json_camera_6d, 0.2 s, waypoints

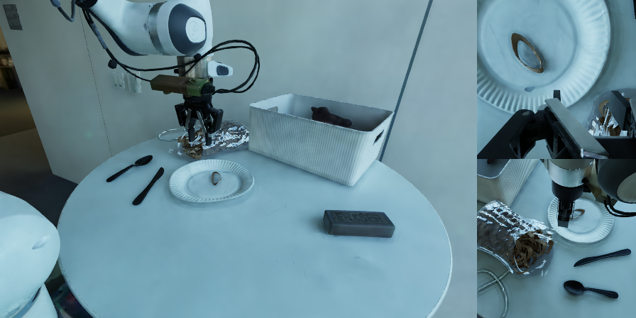R -107 -53 686, -1 90 44, -89 -22 41, 53. Camera 354, 3 -90 -44
{"arm": {"position": [-0.107, -0.053, 0.686], "rotation": [-0.464, 0.386, -0.797, -0.886, -0.217, 0.411], "gripper": 0.053}}

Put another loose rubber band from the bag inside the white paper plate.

{"arm": {"position": [-0.130, -0.067, 0.713], "rotation": [-0.451, 0.384, -0.806, -0.892, -0.219, 0.395], "gripper": 0.053}}
